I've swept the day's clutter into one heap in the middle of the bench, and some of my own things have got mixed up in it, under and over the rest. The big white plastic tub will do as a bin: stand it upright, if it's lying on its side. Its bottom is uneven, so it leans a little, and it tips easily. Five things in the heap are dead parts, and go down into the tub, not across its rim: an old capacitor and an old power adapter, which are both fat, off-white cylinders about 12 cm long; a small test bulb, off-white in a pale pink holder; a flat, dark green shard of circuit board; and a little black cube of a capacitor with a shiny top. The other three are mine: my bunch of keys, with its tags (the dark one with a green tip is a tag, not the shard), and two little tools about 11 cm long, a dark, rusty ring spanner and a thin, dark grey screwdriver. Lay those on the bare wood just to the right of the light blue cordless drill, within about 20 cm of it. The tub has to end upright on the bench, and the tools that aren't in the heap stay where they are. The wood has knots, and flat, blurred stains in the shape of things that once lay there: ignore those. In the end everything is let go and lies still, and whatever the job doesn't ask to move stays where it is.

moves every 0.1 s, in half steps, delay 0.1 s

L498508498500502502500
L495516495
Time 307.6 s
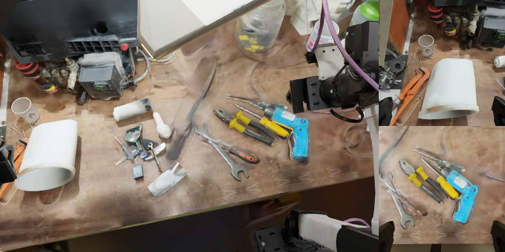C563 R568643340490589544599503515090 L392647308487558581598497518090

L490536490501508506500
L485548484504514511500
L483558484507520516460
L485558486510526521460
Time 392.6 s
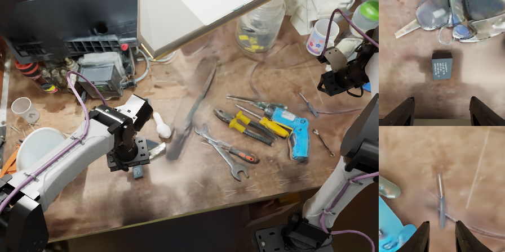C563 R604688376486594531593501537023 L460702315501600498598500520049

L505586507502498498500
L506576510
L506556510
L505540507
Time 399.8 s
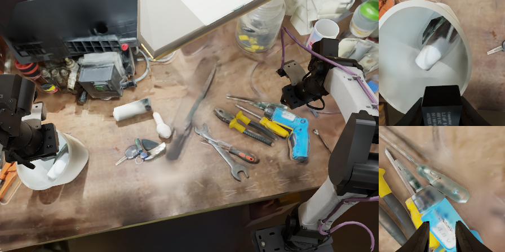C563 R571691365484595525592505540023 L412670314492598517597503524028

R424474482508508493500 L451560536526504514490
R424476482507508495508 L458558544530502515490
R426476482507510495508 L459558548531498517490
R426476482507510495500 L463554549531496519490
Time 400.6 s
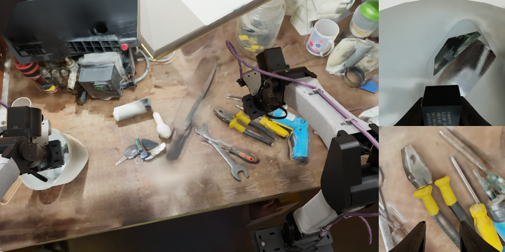C563 R543691356486596523591504541031 L403693320482594530596510525028

R427474480509510496500 L478522534517494514490
R424474482509512498500 L484512525514494509490
R426474484509512498500 L488504520510496508490
R423474485509512498500 L491500512509496506490
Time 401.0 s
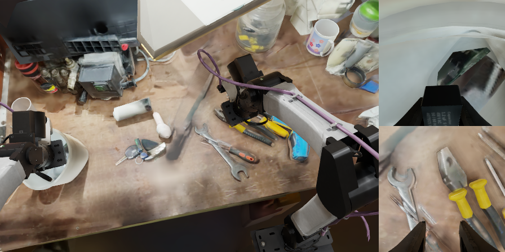C563 R529691351486597522591504541031 L401696323479591535596512527028

R423472489507510497500 L492500509507496506490
R421478489505510497500 L491502504503496505516
R423482487505510495500 L491502502503496505516
R424486483505510495500 L494502501503496503515
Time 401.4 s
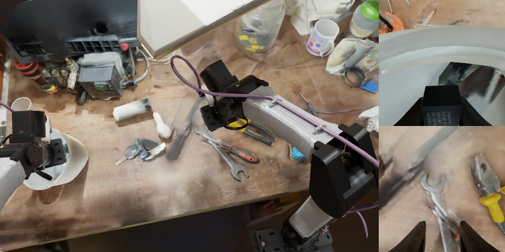C563 R515690347485596522591504541031 L401695324477590537595513528042

R424484483505510495500 L496504501
R424482483505510495500 L498498500
R423482485505510497500 L500490500
R424482483505510497500 L503478495
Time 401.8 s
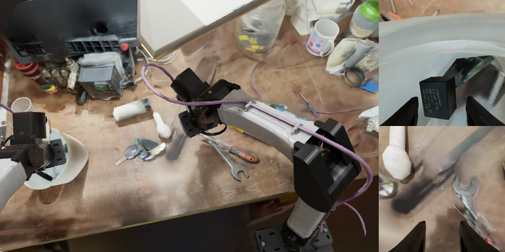C563 R500690343486597521591504541031 L400696324476590537595514529043

R424484483505510495500 L504466491
R424484482505510495500 L507444485
R422486481505508495500 L512424482500502498500
R427486480503508495500 L519402478
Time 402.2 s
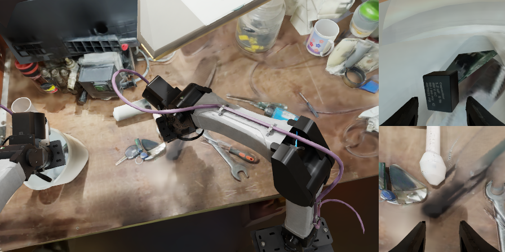C563 R486690339486597520592505540031 L400693322476590535594514530043

R429486480503508495500 L523398468
R455486488505508495500 L519424467
R462488488506508493500 L516430456
R465488490506508493500 L515432450
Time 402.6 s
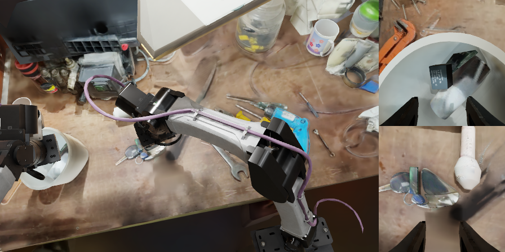C563 R475690335487597519592505539031 L403681320476590538595513529043

R457486493508506493500 L516424446
R471488494507504495500 L513434460
R481488492506504493500 L509444459
R486488497508504493500 L508458461
